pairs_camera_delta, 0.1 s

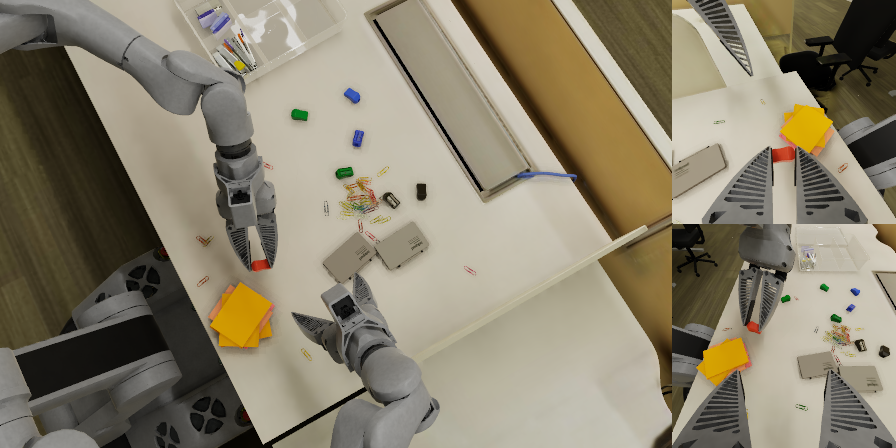R -15 131 1182, -31 -27 91, 84 -52 13, 118. L -142 68 1247, 10 79 60, -99 15 -4, 31. Camera 1330, 0 -24 -97

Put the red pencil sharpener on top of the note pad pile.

R: position x=+0 y=+0 z=+0 rotation rx=+0.0 ry=+0.1 rz=+0.1 grip=+2 | L: position x=-16 y=+34 z=-9 rotation rx=+0.0 ry=+1.0 rz=+4.3 grip=-11
